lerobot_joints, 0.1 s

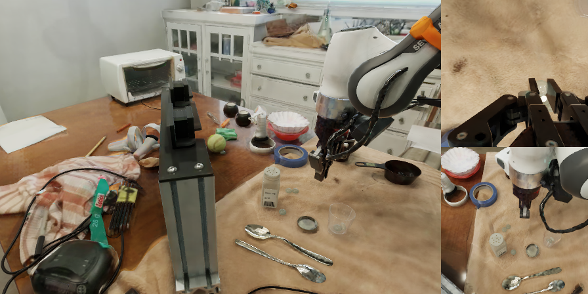R joints 1 4 -9 -145 1 148 6, 460 -63 81, 1 1 -100, 26 97 1, 17. Camera 380 542 491, 46 -73 -51, -85 -53 -1
{"j1.pos": 0.7, "j2.pos": 3.8, "j3.pos": -8.8, "j4.pos": -144.5, "j5.pos": 0.9, "j6.pos": 148.2, "j7.pos": 6.0, "grip.pos": 19}

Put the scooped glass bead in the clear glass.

{"j1.pos": 3.5, "j2.pos": -6.6, "j3.pos": -6.0, "j4.pos": -152.1, "j5.pos": -2.1, "j6.pos": 144.7, "j7.pos": 14.4, "grip.pos": 0}
